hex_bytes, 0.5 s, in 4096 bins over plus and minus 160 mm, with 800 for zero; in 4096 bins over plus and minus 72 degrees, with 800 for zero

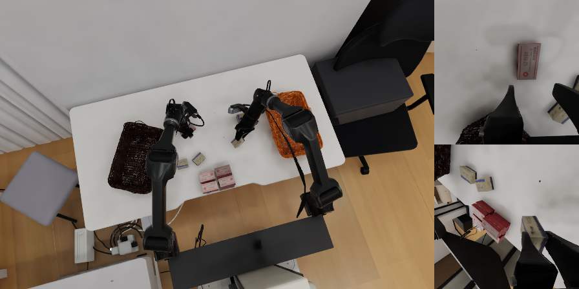R 101 1337 449, -38 77 -51, 64 62 45, 25. L -157 1362 485, 0 100 -1, 70 -1 -71, 62. Camera 1428, 0 96 29, 100 0 0

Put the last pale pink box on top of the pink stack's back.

8499039117FB80F804FFF98B8139B77FF8067FC61E
